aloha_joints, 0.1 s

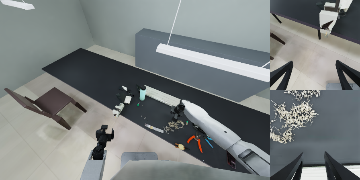R joints -12 -45 37 87 57 34 69, 478 -322 90, 0 1 -100, 51 86 1, 41. L joints -42 7 5 -115 1 23 0, 328 299 136, 78 7 -63, -1 -99 -13, 89. Torso joints -41. Base. Camera 158 61 916, 60 0 -80, 0 -100 0
[-0.734, 0.128, 0.084, -2.012, 0.021, 0.394, -0.003, 0.99, -0.203, -0.778, 0.641, 1.516, 1.000, 0.589, 1.202, 0.45, -0.041, 0.000, 0.000, 0.000]

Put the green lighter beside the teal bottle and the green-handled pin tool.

[-0.734, 0.128, 0.084, -2.012, 0.021, 0.394, -0.003, 0.99, -0.135, -0.884, 0.605, 1.537, 0.990, 0.597, 1.116, 0.47, -0.041, 0.000, 0.000, -0.001]
